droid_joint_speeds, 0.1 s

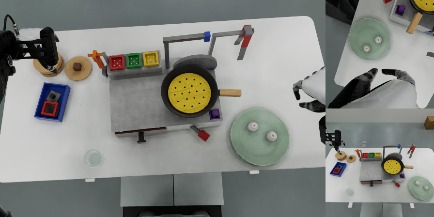R joints 103 -89 -20 110 -93 21 14, 349 -332 210, 2 17 -99, 93 36 8, 7, tips -1 131 190, -1 162 211, -15 120 160, -37 126 155, -58 132 150. L joints -107 28 68 -52 26 -13 -10, 550 316 162, -4 -24 -97, 100 3 -5, 91, tips 3 78 195, 3 196 205, 18 115 159, 40 119 155, 62 123 151. Camera 146 -8 861, 30 2 -95, -5 -100 -4

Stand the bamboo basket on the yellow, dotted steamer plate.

[0.00, 0.00, 0.00, 0.00, 0.00, 0.00, 0.00, 0.94, 0.000, 0.000, 0.000, 0.000, 0.000, 0.000, 0.000, 0.000, 0.000, 0.000, 0.000, 0.000, 0.000, 0.000, 0.000, 0.71, 0.00, 0.17, 0.79, 0.54, 0.69, -0.74, 0.05, 0.000, 0.000, 0.000, 0.000, 0.000, 0.000, 0.000, 0.000, 0.000, 0.000, 0.000, 0.000, 0.000, 0.000, 0.000]
